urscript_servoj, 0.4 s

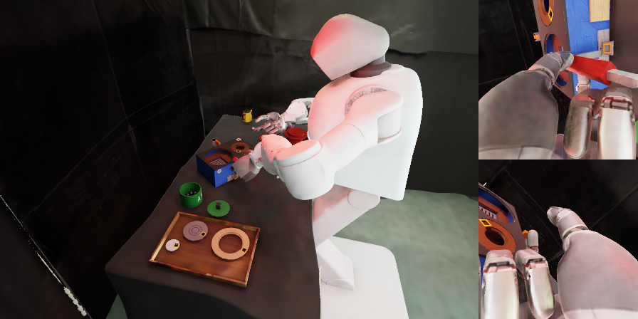R joints -1 -45 70 124 -9 -37 -19, 422 -117 195, 64 74 22, -28 -5 96, 30, tips -45 -76 198, -43 -113 198, -24 -78 95, -3 -79 90, 15 -86 80. L joints 83 -57 -18 118 -18 -52 -32, 426 101 123, 30 -78 -56, 39 63 -67, 13, tips -43 83 192, -44 107 193, -26 77 97, -6 78 92, 12 85 81. Camera 159 968 784, 24 -78 -58, -95 -30 0
servoj([-0.0113, -0.7767, 1.2236, 2.1651, -0.1585, -0.6434, -0.3382]) # right
rq_move(175) # right
set_thumb([-0.045, -0.076, 0.198]) # right
set_index([-0.043, -0.113, 0.198]) # right
set_middle([-0.024, -0.078, 0.095]) # right
set_ring([-0.003, -0.079, 0.090]) # right
set_little([0.015, -0.086, 0.080]) # right
servoj([1.4407, -0.9931, -0.3151, 2.0515, -0.3172, -0.9012, -0.5548]) # left
rq_move(219) # left
set_thumb([-0.043, 0.083, 0.192]) # left
set_index([-0.044, 0.107, 0.193]) # left
set_middle([-0.026, 0.077, 0.097]) # left
set_ring([-0.006, 0.078, 0.092]) # left
set_little([0.012, 0.085, 0.081]) # left

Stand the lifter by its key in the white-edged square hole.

rq_move(171) # right
set_index([-0.043, -0.113, 0.197]) # right
servoj([1.4123, -1.1405, -0.2681, 2.2509, -0.4943, -0.6631, -0.3234]) # left
rq_move(255) # left
set_thumb([-0.044, 0.083, 0.193]) # left
set_index([-0.044, 0.106, 0.193]) # left
set_ring([-0.006, 0.079, 0.092]) # left
